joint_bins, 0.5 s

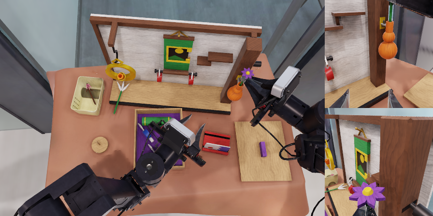R joints -6 100 37 67 -53 1, 422 -211 233, 68 73 0, 73 -68 2, 4. L joints -52 124 46 78 -11 1, 345 -90 141, 75 -66 -5, -66 -75 1, 38. Camera 126 -3 813, 37 0 -93, -3 -100 -1

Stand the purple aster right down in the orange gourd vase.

128 135 126 137 128 128 0 151 83 113 61 134 118 117
